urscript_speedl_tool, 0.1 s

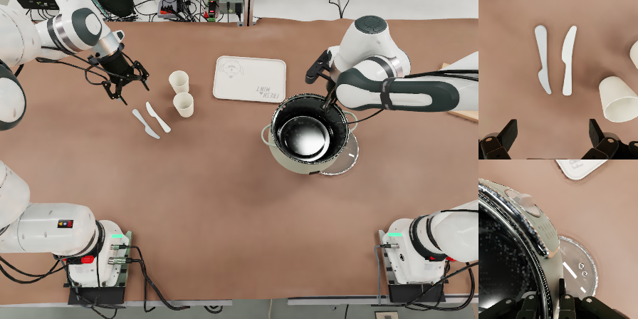R 306 840 509, 0 100 -2, 62 1 79, 20. L -353 871 569, 30 89 -35, 76 0 65, 89. Camera 1033, 1 93 36, 100 -1 0

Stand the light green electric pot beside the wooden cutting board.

speedl(in_tool([-0.156, 0.194, -0.003, 0.00, 0.00, 0.00]), a=5) # right
rq_move(255) # right
speedl(in_tool([0.000, 0.000, 0.000, 0.00, 0.00, 0.00]), a=5) # left
rq_move(0) # left
